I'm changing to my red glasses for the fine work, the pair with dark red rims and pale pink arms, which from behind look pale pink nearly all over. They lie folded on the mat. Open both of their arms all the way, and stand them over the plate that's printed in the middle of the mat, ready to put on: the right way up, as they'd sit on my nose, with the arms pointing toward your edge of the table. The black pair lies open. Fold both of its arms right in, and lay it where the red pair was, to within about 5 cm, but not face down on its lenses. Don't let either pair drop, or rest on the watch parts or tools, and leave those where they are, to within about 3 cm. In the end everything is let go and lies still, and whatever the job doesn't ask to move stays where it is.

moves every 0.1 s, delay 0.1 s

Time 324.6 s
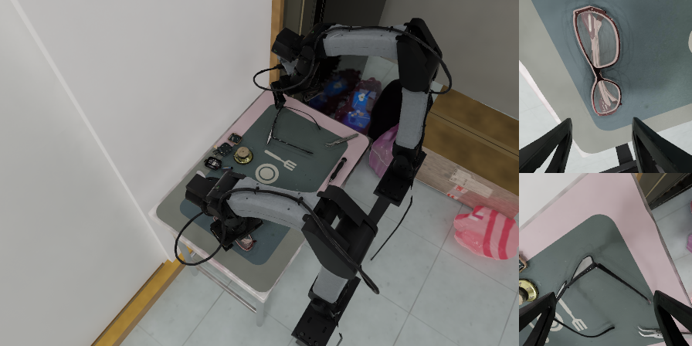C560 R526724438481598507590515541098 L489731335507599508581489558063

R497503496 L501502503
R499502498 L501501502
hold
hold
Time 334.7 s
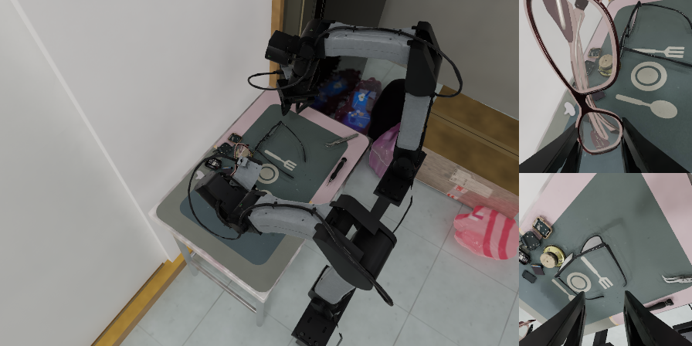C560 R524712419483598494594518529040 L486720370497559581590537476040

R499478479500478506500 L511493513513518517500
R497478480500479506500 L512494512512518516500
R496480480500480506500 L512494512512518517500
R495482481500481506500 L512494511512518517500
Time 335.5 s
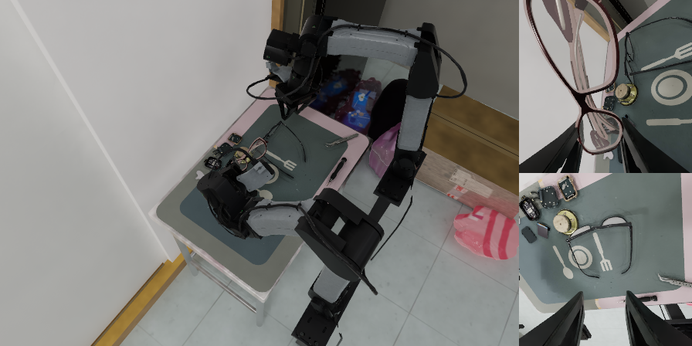C560 R523705410483598489578520560042 L488714379507534594558575469040

R494490481499482503500 L514496508511516518500
R495492481498483502500 L514496508511516518500
R494493481498483502500 L513496507512515519500
R494494481498483502500 L513496506512515520500
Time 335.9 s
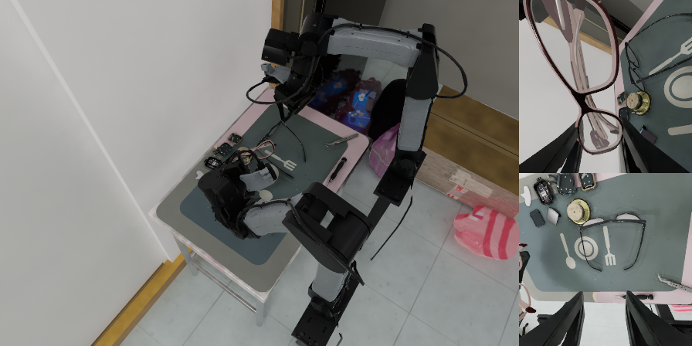C560 R521701406484598488568520571042 L490712383515523596538589473040

R494493481498482502500 L514499505512514519500
R495493481498482502500 L514500506512514519500
R495493481498482502500 L513501505511514519500
R495493480498482502500 L513501505511513519500
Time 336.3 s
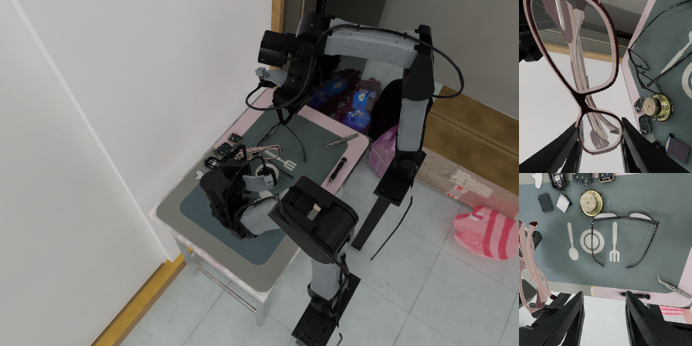C560 R520699402485598486556520580042 L493711386524514596515597482040

R494494480498483502500 L511499505511512519500
R494495481498484501500 L509500505511511517500
R494499481498487501500 L506504504508508513500
R493502482497489501500 L503507503506506509500
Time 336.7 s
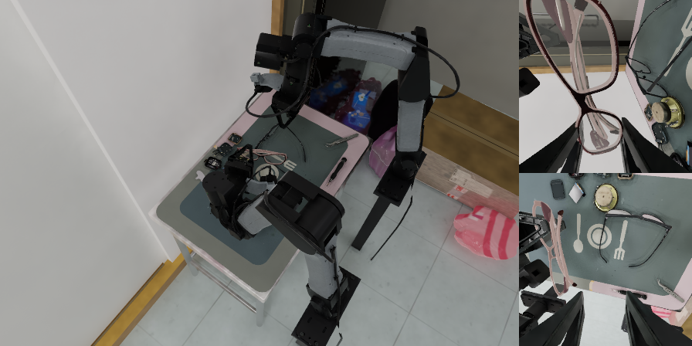C560 R519697398487598485544519587042 L496713387533508594497600493040

R493506482497492501500 L501505502504504507500
R492509483497495501500 L500503502502502504500
R491510483497496501500 L499499502502501504500
R493512484497497500500 L498497502502501504500
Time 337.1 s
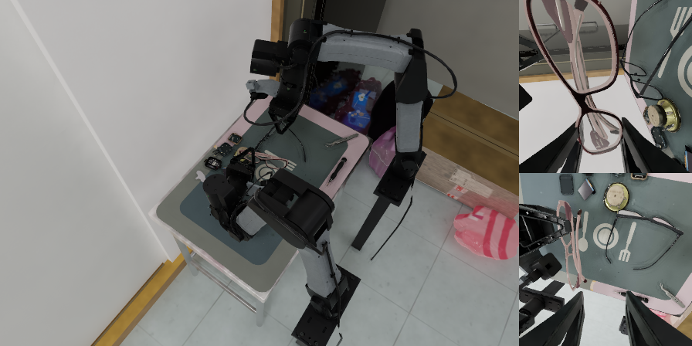C560 R516697394487598484539520590043 L497716387536507593492600495040

R496513486497498498500 L498497502502501503500
R498513488497499498500 L498496502502501503500
R498513488497500498500 L497496502502500503500
R498514488497500498500 L497495502502500503500
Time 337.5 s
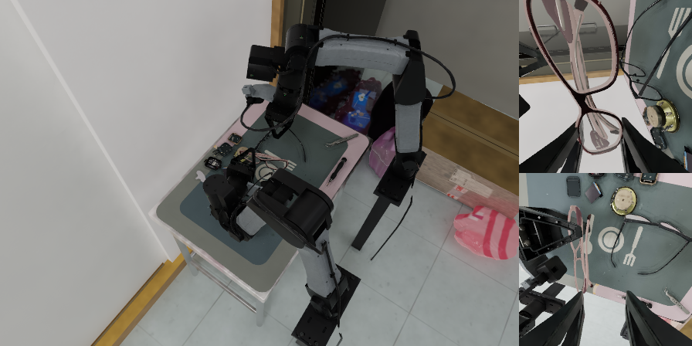C560 R514699392486598484537520591043 L497716387537507593492600495040

R500513489497499497500 L497495502502500503500
R501513490497499497500 L497495502
R500513490497499497500 L497495502
R501511491497499498500 L497495502
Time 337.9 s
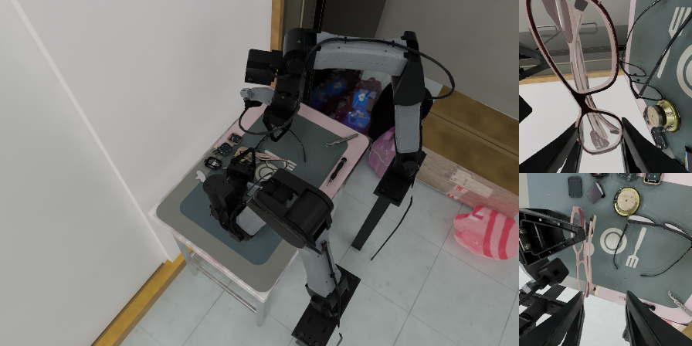C560 R513700391486598484537520591043 L497716387537507593492600496040

R502510492497499498500 L497495502502500502500
R503509493497499498500 L497495502
R502508493498499498500 L498497502
R502508493498499498500 L498497502
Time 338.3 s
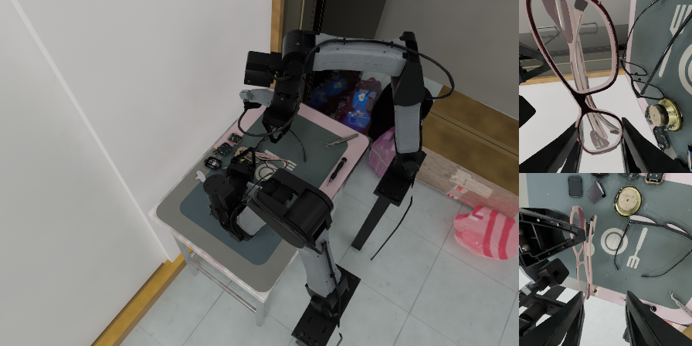C560 R513701390487598484537520591043 L497716387537507593490599497040

R502508493498499498500 L498497502
R502508493498499498500 L498497502
R502508494498499498500 L498497502
R502508494498499498500 L498497502
R502508494498499498500 L498498501
R502508494498499498500 L499498501
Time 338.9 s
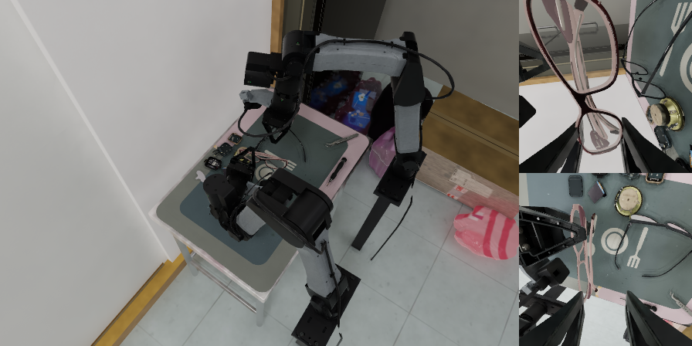C560 R513701390487598484537520591043 L497716388537506593490599497040

R502508494498499498500
R502506495498499498500
R502504496
R501502497
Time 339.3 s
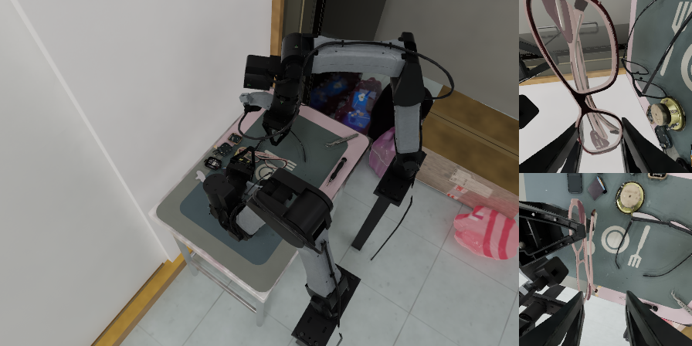C560 R513702389488598483537520591043 L497715388537506593490599497040

R501501497
R500501497
R500501498
R500501498
R500501498
R500501498
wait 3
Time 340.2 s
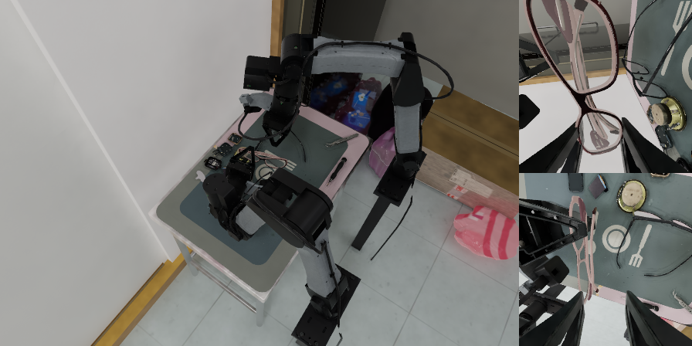C560 R513703389488598482537521591043 L496715388537506593490599497040

hold
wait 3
R499503499500497500500
R498506498499495499500
R497510497499492499500
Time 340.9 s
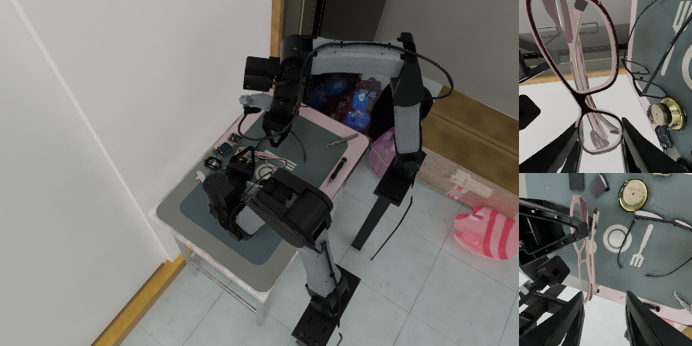C560 R513704388489598481536522591043 L496715388537506593490599497040

R497512497499490499500
R497510497500490500500
R499506497500491500500
R499505498500494500500
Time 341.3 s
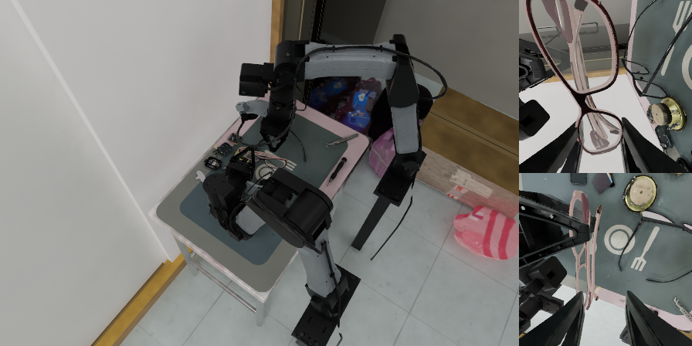C560 R512707387492598480531522593043 L496715388537506593490599497040

R499506498500495501500
R499507498500496501500
R501506498
R501504499
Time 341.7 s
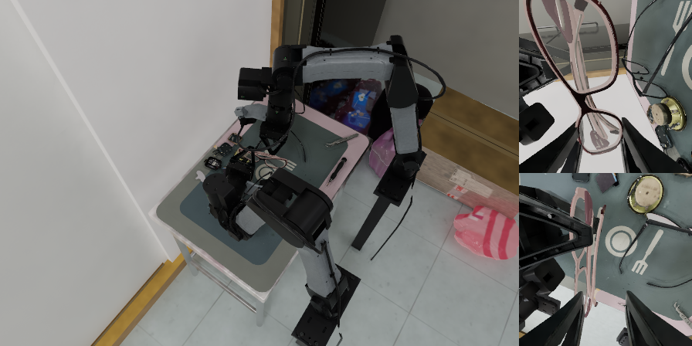C560 R511710386493598479527522594043 L496715388537506593490599497040

hold
hold
R500498500
R500498500
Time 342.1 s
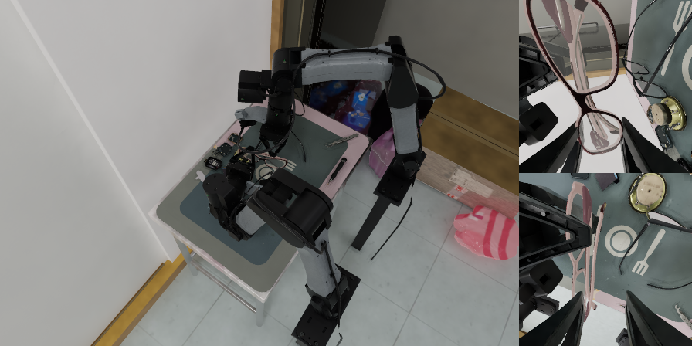C560 R512711386493598479527522594043 L496715388537506593490599497040

R500498500
R500498500
R500498500
R500498500
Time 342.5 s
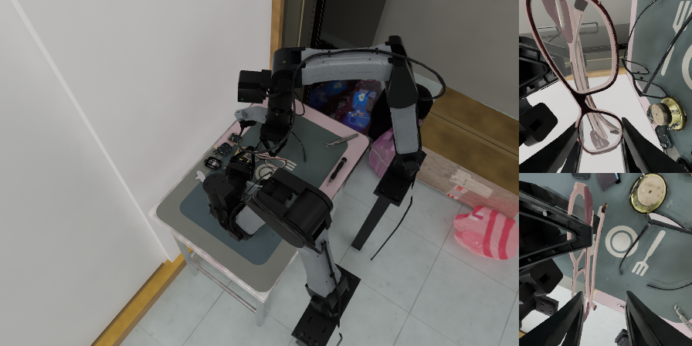C560 R512711386493598479526522594043 L496715388537506593490599497040

R500498500
R500498500
R500498500
R500498500
R500498500
R499500499498500501500
R499503499496500501500
R500505499497500501500
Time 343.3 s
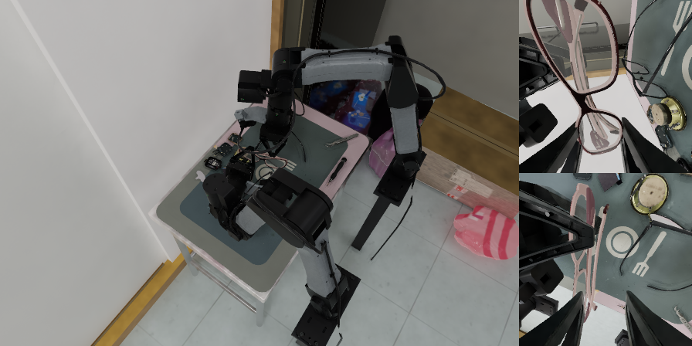C560 R511711386492597478525523594043 L496715388537506593490599497040

R502506500
R501505501
R501503501
hold
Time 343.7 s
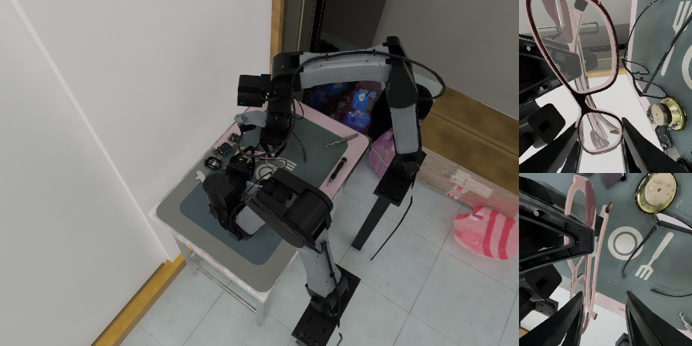C560 R511714385493597477525524594043 L496715388537506593490599497040

R501498501
R501497501
R501497502
R501496501
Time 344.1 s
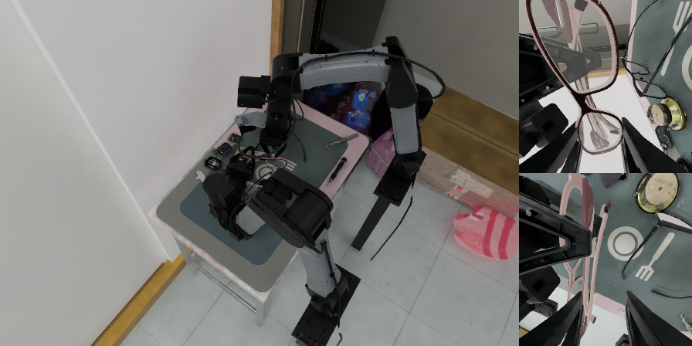C560 R511715385493597477525524594043 L497715388537506593490599497040

R501495501
R500495502
R500495501
R500495501
R500495502
R500495501
R500495501
R500495502
R502495503501504501500
R503495505502507500500
R506495509504513500500
R508494512507519499500
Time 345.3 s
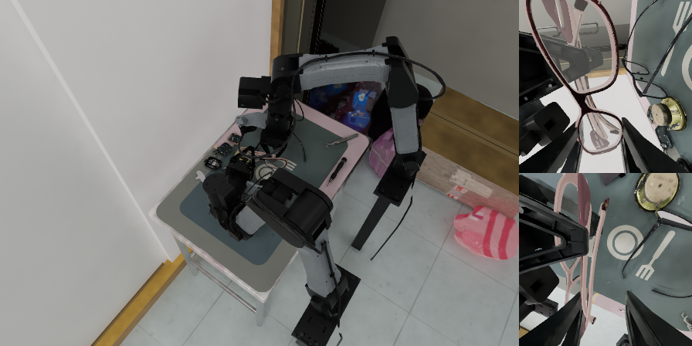C560 R512716385493597477527524593043 L497715388537506593490599497040

R510494515507524499500
R510493516507526500500
R511494517506528499500
R512494517506529499500
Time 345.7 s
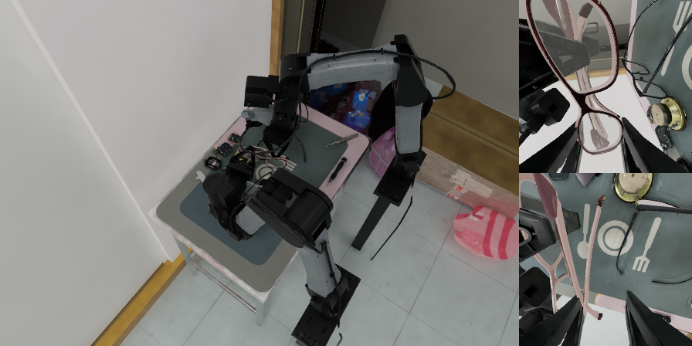C560 R515715388490598483547520586043 L497715388537506593490599497040

R513494518506529499500
R514494518506530500500
R515494518506530500500
R516494517506530500500
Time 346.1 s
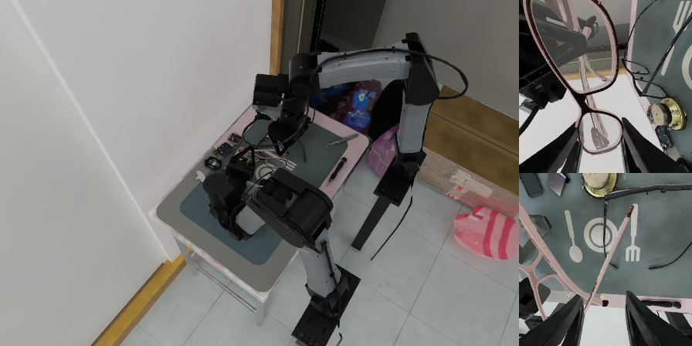C560 R519714390489599488565516574043 L496715388537506593490599497040

R516494516506530500500
R516495514506530500500
R516495512506529500500
R517495510506527500500
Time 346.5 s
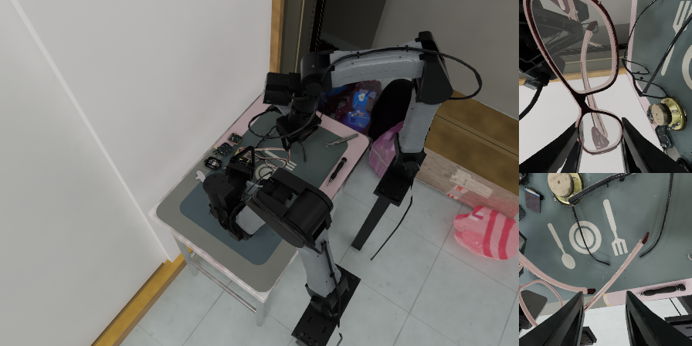C560 R524713392488599494582513555043 L496715388537506593490599497040

R513495507505522500500
R511495506505518500500
R507497506504513500500
R506498506504509499500
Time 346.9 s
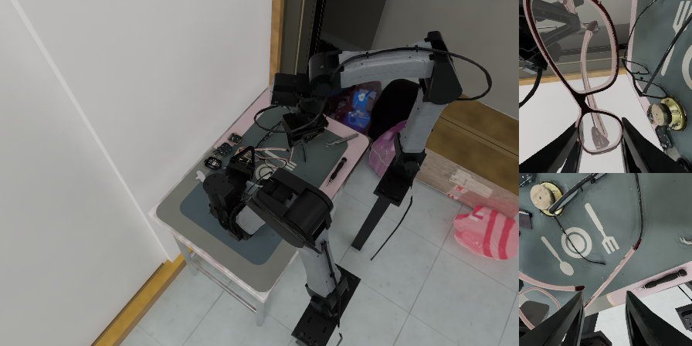C560 R528713393487599499591512539043 L497715388537506593490599497040

R504496507504506499500
R502494507504504500500
R499485507503503500500
R498476507503503500500
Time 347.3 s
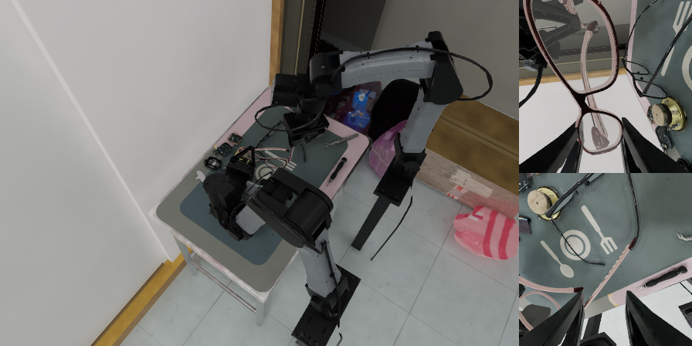C560 R528712393488599500593511536043 L497715388537506593490599498040

R494470506504499501500
R489472505504495502500
R485482504505488501500
R483490502505482500500
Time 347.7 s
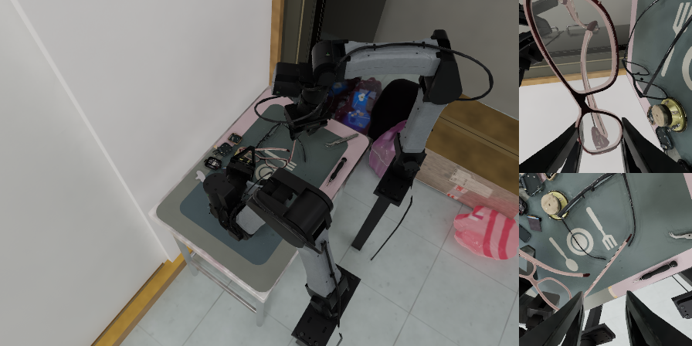C560 R528704393487599500592512538043 L497715388537506593490599497040

R483495501506477500500
R483496500506475500500
R483495500506473500500
R483495500506473500500
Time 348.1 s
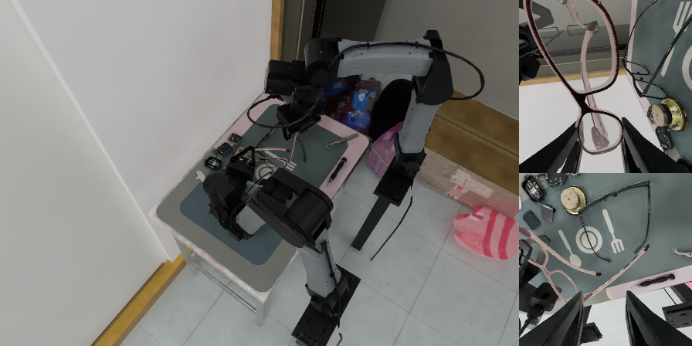C560 R523702392486599500581512557043 L497715388537506593490599497040

R483496499505473499500
R482497498505473499500
R482499498505473500500
R483500497505472500500
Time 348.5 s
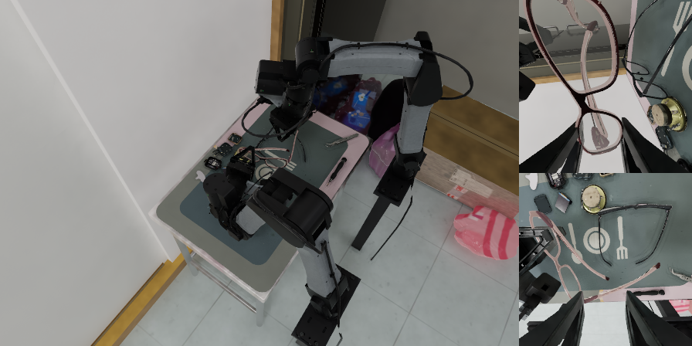C560 R518701391486599500564509576043 L497715388537506593490599497040

R483499497504472500494
R482499497504472500494
R482500497504473499494
R483501496504473499500
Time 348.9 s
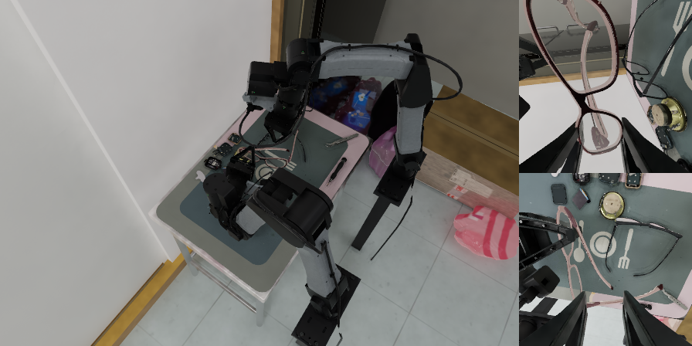C560 R513701390486599499541507591037 L497715388537506593490599497040

R483501496504473500500
R484502496504475500500
R489501497503481500500
R492504499502487499500
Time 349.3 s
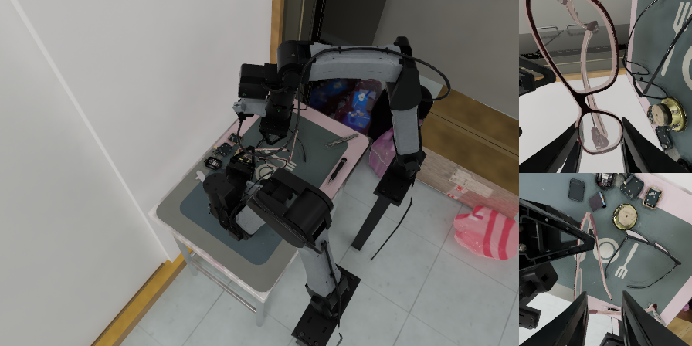C560 R509702389486599499517504598035 L497715388537506593490599497040

R494506500502491499500
R494508500501493499500
R495507500501495499500
R495509500
